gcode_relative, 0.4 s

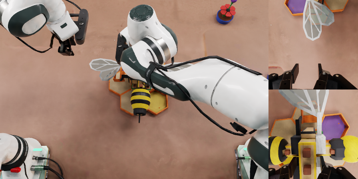R 337 -3 192, 1 -1 -100, 100 -6 2, 53. L 377 279 289, 0 0 -100, -100 8 0, 45. Camera -89 19 1042, 36 1 -93, 0 -100 -2

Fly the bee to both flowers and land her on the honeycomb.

T1 G91 G1 X1.3 Y0.3 Z-0.8 A0.1 B-0.4 C0.2 S0.0
T2 G91 G1 X0.0 Y0.0 Z0.0 A0.0 B0.0 C0.0 S45.0
